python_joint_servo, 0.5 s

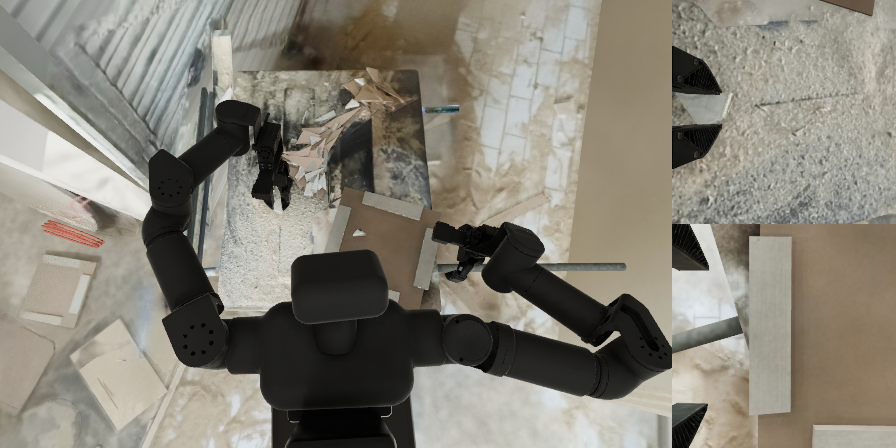R joints 82 -73 -64 -153 -18 59 52, 237 -331 38, 5 16 -98, 95 -30 0, 108. L joints -91 28 -108 -63 9 -67 -84, 399 166 55, -35 4 -94, 14 99 -1, 29. Camera -17 -7 1164, 30 0 -95, -2 -100 -1
right.servo_j([1.428, -1.266, -1.114, -2.667, -0.318, 1.024, 0.901])
right.gripper.move(0.108)
left.servo_j([-1.583, 0.497, -1.892, -1.094, 0.157, -1.164, -1.470])
left.gripper.move(0.029)

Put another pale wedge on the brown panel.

left.servo_j([-1.609, 0.516, -1.892, -1.341, 0.156, -0.881, -1.434])
left.gripper.move(0.000)
